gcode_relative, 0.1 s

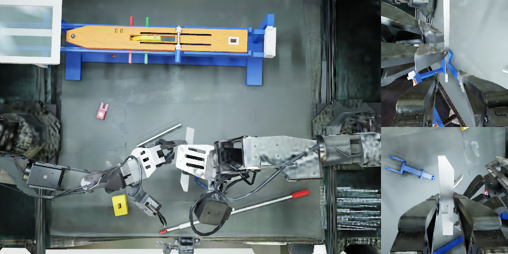R -67 -10 209, -22 46 -86, 25 88 40, 16. L -20 11 192, 26 -82 -50, -23 46 -86, 25. Camera 10 -13 839, 2 0 -100, 0 -100 0

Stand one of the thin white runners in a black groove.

T1 G91 G1 X0.0 Y0.0 Z0.0 A0.0 B0.0 C0.0 S0.0
T2 G91 G1 X0.7 Y-2.2 Z-1.4 A0.0 B0.0 C0.0 S24.2
